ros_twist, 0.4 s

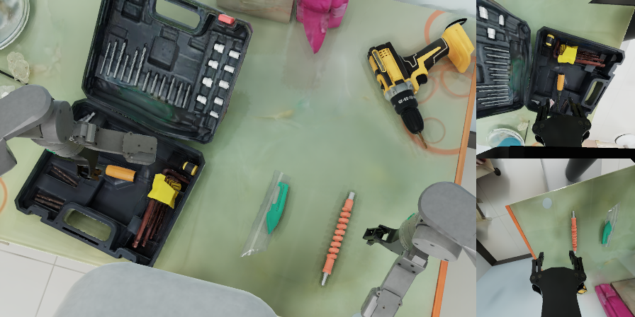R 291 -245 129, -1 0 -100, 22 98 0, 67. L 318 284 115, 10 -7 -99, -98 -16 -8, 46. Camera 112 -27 1075, 27 7 -96, 26 -96 0

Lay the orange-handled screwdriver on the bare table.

right_twist: {linear: {x: -0.028, y: -0.159, z: 0.041}, angular: {x: 0.00, y: 0.00, z: -0.09}}
right_gripper: {position: 0.072}
left_twist: {linear: {x: -0.003, y: -0.015, z: -0.050}, angular: {x: 0.06, y: 0.09, z: -0.12}}
left_gripper: {position: 0.044}
